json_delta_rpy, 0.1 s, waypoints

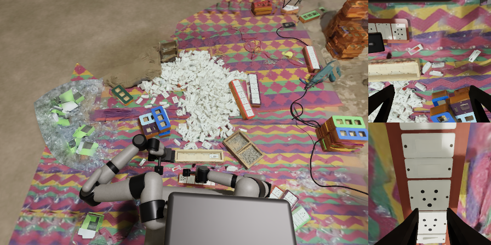R 284 -39 54, 2 0 -100, 100 -2 2, 32. L 305 180 277, 1 -1 -100, 1 100 -1, 89. Camera -125 40 1434, 50 3 -86, 6 -100 0

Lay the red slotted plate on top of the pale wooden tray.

{"right": {"position": {"x": -1.9, "y": -0.1, "z": -5.9}, "rotation": {"roll": 0.1, "pitch": 0.3, "yaw": 0.1}, "grip": 0.82}}
